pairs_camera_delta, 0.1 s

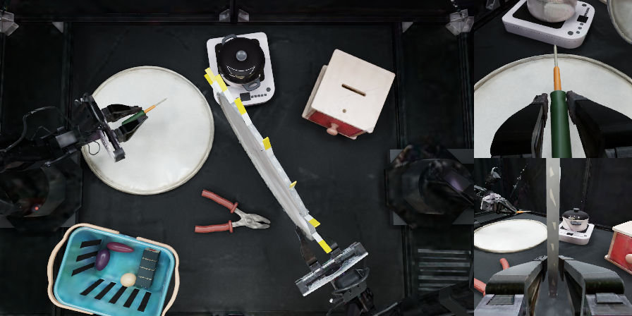R 137 145 700, -53 -82 22, 84 -54 4, 10. L -223 -97 769, 79 -43 43, 53 84 -13, 15. Camera 857, 1 -9 -100

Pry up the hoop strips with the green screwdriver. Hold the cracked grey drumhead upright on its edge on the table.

R: position x=+0 y=+1 z=-2 rotation rx=+0.0 ry=-0.2 rz=-0.5 grip=-10 | L: position x=-24 y=-22 z=+25 rotation rx=-0.6 ry=-3.7 rz=-0.1 grip=-15
